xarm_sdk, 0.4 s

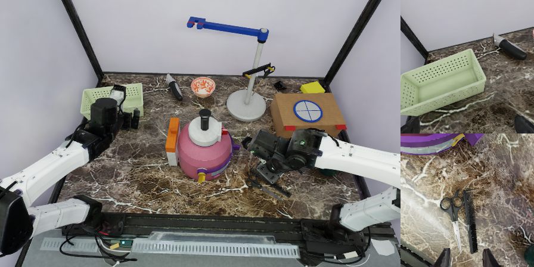R 162 -169 151, 34 5 -94, 70 -68 21, 32. L 349 331 202, 90 4 -43, -5 -98 -21, 91. Camera -198 36 863, 56 2 -83, 4 -100 0
right.set_servo_cartesian([161.9, -169.0, 150.6, 167.2, -15.3, 49.3])
right.set_gripper_position(299)
left.set_servo_cartesian([348.9, 330.8, 202.1, -154.3, -61.2, -26.0])
left.set_gripper_position(850)

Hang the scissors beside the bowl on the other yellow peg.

right.set_servo_cartesian([144.7, -187.7, 105.5, 179.0, -9.1, 56.3])
right.set_gripper_position(285)
left.set_servo_cartesian([348.9, 330.9, 202.3, -154.3, -61.2, -26.0])
